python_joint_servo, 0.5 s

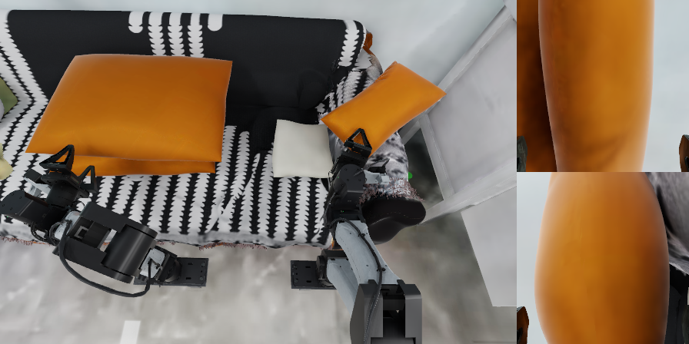R joints 1 55 17 36 22 90, 327 -289 222, 93 -37 -4, -4 0 -100, 98. L joints 71 79 33 34 72 -79, 253 465 215, 100 -4 -7, 7 1 100, 97. Camera -93 -15 849, 46 -1 -89, 2 -100 2
right.servo_j([0.014, 0.953, 0.289, 0.620, 0.391, 1.576])
right.gripper.move(0.098)
left.servo_j([1.234, 1.385, 0.571, 0.594, 1.262, -1.375])
left.gripper.move(0.097)

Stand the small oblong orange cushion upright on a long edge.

right.servo_j([0.011, 0.945, 0.286, 0.628, 0.398, 1.572])
left.gripper.move(0.098)
